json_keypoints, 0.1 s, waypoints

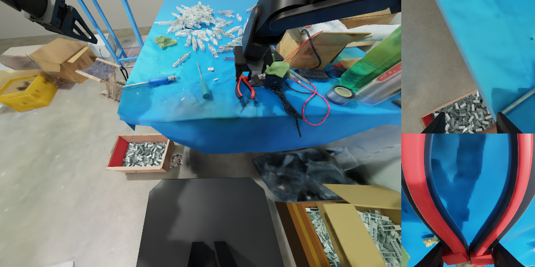R 587 -130 48, 23 -2 -97, 3 100 -1, 40. L 644 362 154, 48 -22 -85, -43 -90 0, 41. Base. Camera 219 25 306, 48 0 -88, -2 -100 -1
{"right": {"points": [559.2, -128.1, 165.1, 585.6, -159.8, 48.5, 587.5, -100.2, 48.1]}, "left": {"points": [586.3, 388.8, 255.5, 630.4, 334.2, 153.4, 656.7, 389.8, 153.6]}, "base": [0.0, 0.0, 0.000]}

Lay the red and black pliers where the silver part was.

{"right": {"points": [557.5, -95.2, 205.0, 585.5, -107.1, 88.4, 586.2, -87.1, 88.3]}, "left": {"points": [586.8, 388.8, 255.7, 630.2, 333.9, 153.3, 656.9, 390.2, 153.4]}, "base": [0.0, 0.0, -0.003]}
